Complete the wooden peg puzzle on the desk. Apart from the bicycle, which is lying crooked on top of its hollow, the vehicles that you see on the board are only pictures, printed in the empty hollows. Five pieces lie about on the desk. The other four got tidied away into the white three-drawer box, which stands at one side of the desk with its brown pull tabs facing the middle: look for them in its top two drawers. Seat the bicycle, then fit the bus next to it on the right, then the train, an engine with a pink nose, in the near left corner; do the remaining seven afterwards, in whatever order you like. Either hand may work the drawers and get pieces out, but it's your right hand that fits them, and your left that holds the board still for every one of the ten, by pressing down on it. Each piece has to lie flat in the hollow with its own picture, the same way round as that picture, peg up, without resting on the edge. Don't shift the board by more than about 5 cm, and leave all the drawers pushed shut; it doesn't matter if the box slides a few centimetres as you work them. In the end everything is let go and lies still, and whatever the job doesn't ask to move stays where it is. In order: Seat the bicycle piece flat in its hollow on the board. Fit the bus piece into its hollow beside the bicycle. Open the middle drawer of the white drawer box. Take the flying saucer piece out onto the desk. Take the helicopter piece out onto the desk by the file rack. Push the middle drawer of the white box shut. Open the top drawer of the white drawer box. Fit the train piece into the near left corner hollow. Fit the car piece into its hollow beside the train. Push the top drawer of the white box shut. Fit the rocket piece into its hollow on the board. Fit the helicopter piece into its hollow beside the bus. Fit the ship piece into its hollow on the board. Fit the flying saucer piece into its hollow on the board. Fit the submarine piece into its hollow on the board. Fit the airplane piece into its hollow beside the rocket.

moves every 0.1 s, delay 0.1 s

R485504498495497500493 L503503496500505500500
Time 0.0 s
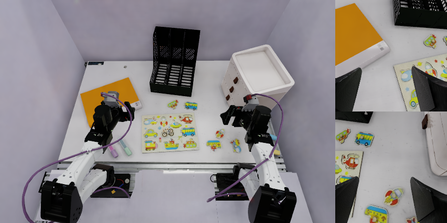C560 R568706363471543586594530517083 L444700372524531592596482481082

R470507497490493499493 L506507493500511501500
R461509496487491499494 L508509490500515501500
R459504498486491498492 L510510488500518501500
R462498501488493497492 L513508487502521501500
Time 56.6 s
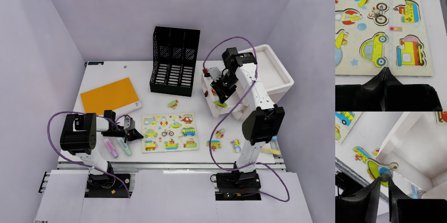C560 R557693371476597506563511576012 L463736346596529505508489401000

R481492474507468501490 L495510496497499506500
R481494474507468500490 L496510495497500506500
R482495474507468499490 L496510495497500506500
R483497474507468498490 L496511495497500506500
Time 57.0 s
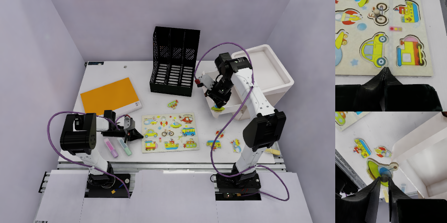C560 R552693364476597501539508592012 L463736346596529505508489401000

R485498475507469497490 L495511496497499506500
R486500477507469497490 L495511495497499506500
R486502478506469497490 L496511495497500506500
R487507479504470496490 L496511495497500507500
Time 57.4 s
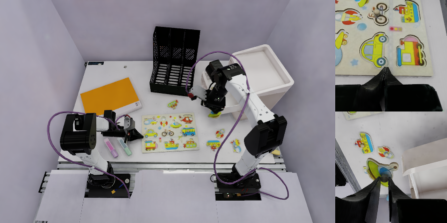C560 R547694356480598497511506599012 L463736346596529505508489401000

R487512480503470496490 L496511495497500507500
R489523484502474497490 L495511496497499506500
R491532488501478498490 L495510496497499506500
R494531493502484499490 L495510496497499506500
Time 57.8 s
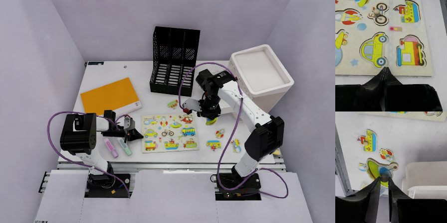C560 R544700350487599490485508599012 L463736346596529505508489401000

R495533499503489501490 L496510495497500506500
R494536502503492502490 L496510495497500506500
R495541502502494503490 L496510495497500506500
R494532503503495503490 L495511496497499506500
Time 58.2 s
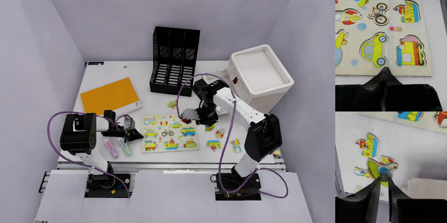C560 R544712348491599486476511597012 L463736346596529505508489401000

R493535504502495503490 L495511495497499506500
R493538504501496502490 L496511495497499506500
R494543502499496502490 L496511495497500507500
R495538501499497502490 L496511495497500507500
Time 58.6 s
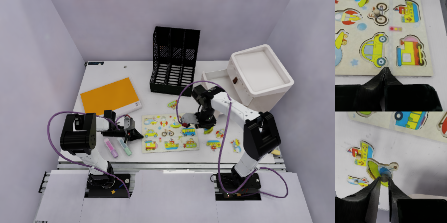C560 R544722349491599486475512596012 L463736346596529505508489401000

R494530502499496502490 L495511496497499506500
R494523502499496503490 L495510496497499506500
R494521500498497503490 L495510496497499506500
R496520497497497502490 L496511495497500506500
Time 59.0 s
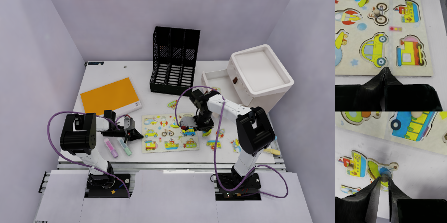C560 R543730350492598484474513596012 L463736346596529505508489401000

R497516495497497502490 L496510495497500506500
R497513495498498503490 L496510495497500506500
R497511494498498503490 L495511495497499506500
R497510494498498503490 L495511496497499506500
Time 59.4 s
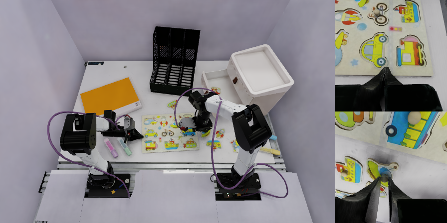C560 R543735351493598483473514595012 L463736346596529505508489401000

R497509493498498503490 L495511495497499506500
R498510493498498503490 L496511495497500507500
R498510493498498503490 L496511495497500507500
R498510493498498503490 L496511495497500506500
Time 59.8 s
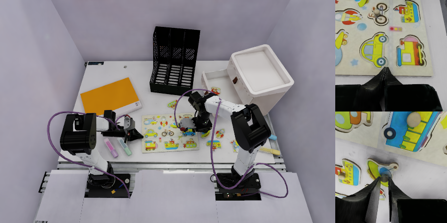C560 R543737351493598483473514595012 L463736346596529505508489401000

R498509493498498503490 L495510496497499506500
R498508493498498503490 L495510496497499506500
R498506493498498503490 L495510496497499506500
R498505493498499503490 L496510495497500506500
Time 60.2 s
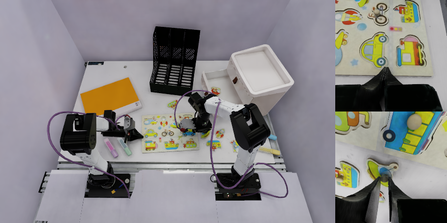C560 R543738351492598484472514595012 L463736346596529505508489401000

R498504492498499503490 L496510495497500506500
R498504492498499502490 L496511495497500506500
R498503493498499502490 L495511495497499506500
R499502494 L495511495497499506500
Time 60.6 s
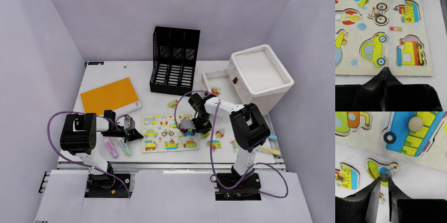C560 R543739351492598483472514595012 L463736346596529505508489401000

R499502493 L496511495497500507500
R500502496499500501490 L496511495497500507500
R500501500500500500490 L496511495497500506500
R500501500500500500524 L495510496497499506500
R500501499500500500524 L495510496497499506500
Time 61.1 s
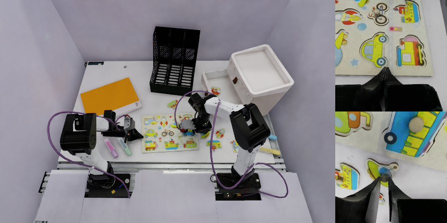C560 R543739350492598483472514595013 L463736346596529505508489401000

R500501499500500500522 L495510496497499506500
L496511495497500506500
L496511495497500506500
L496511495497500506500
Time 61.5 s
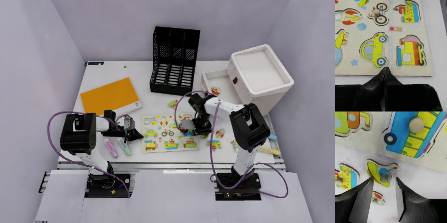C560 R543739350492598483472514595035 L463736346596529505508489401000

L495511496497499506500
R500486500 L495511495497499506500
R500473500 L496511495497500507500
R500454502 L496511495497500507500
R498435506500500501500 L496511495497500506500
R498424508 L495510496497499506500
R501422504 L495510496497499506500
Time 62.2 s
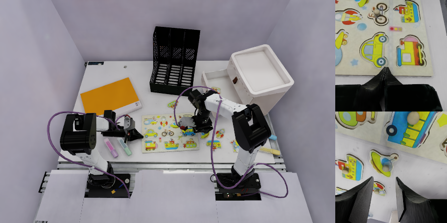C560 R542730352492598482471515595035 L463736346596529505508489401000

R506427497500499501500 L495510495497499506500
R508430493501500501500 L496510495497500506500
R510434493505502503500 L496510495497500506500
R509437494509503505500 L496511495497500506500
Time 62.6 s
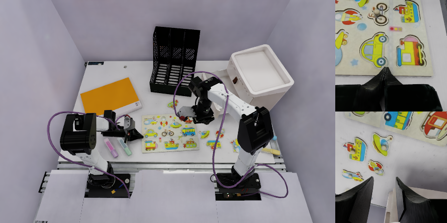C560 R540712354490598485470512595035 L463736346596529505508489401000

R511451505508511508500 L495511496497499506500
R513464517506518509500 L495511496497499507500
R514477528502524510500 L495511495497500507500
R513485531500526510500 L496511495497500506500
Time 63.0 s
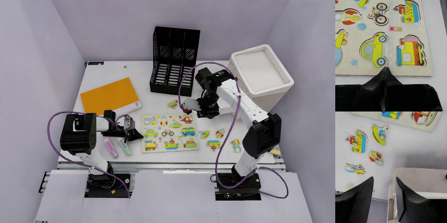C560 R543700357482598493477503597035 L463736346596529505508489401000

R508490532498526510500 L496510496497500506500
R506491531497526510500 L496510495497499506500
R505489532497527510500 L495510496497499506500
R505487532498528510500 L495510496497499506500
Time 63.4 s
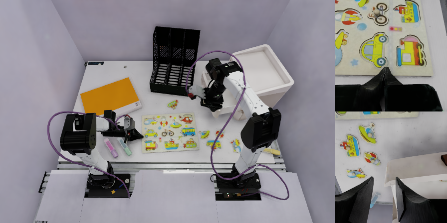C560 R547699366473596496501504600035 L463736346596529505508489401000

R505488531497528510500 L495510496497500506500
R505489530497528509500 L496511495497500506500
R505490531496528509496 L496511495497500506500
R506491532496528508500 L496511496497500506500
